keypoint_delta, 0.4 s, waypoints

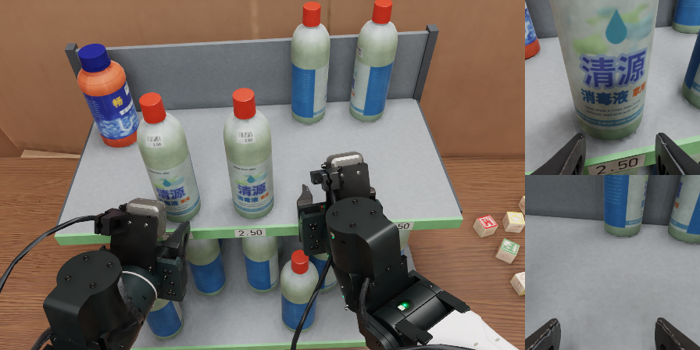R 66 492 414, -16 23 96, 99 -2 16, 56. L -150 492 354, 20 22 95, 98 0 -21, 40. Camera 793, -3 74 67, 100 5 0

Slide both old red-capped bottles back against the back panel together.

R425500445502495498469497500 L500500500496500501504500499
